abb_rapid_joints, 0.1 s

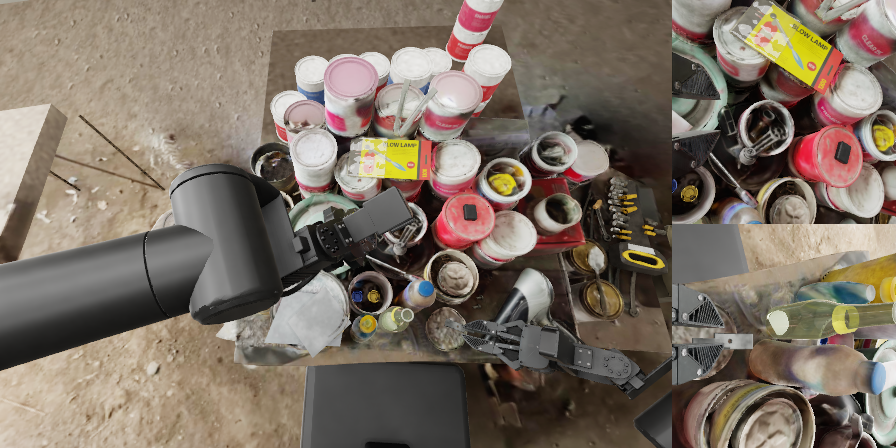R joints 31 -49 18 -129 0 23 36, 220 -96 113, 18 68 -71, 97 -25 0, 15. L joints 73 102 65 -145 82 49 16, 366 165 306, 46 -37 -81, -82 -53 -23, 30. Camera 171 204 845, 35 2 -94, 9 -100 1
T_ROB_R: MoveAbsJ [31.1,-49.0,18.2,-128.9,0.3,22.8,35.8], vmax, fine, tool0;
T_ROB_R: g_MoveTo 15.4;
T_ROB_L: MoveAbsJ [72.7,101.8,65.3,-145.0,81.5,48.8,16.4], vmax, fine, tool0;
T_ROB_L: g_MoveTo 30.2;

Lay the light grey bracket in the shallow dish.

T_ROB_R: MoveAbsJ [28.6,-47.0,21.3,-123.2,1.8,19.5,35.5], vmax, fine, tool0;
T_ROB_R: g_MoveTo 0.0;
T_ROB_L: g_MoveTo 31.1;
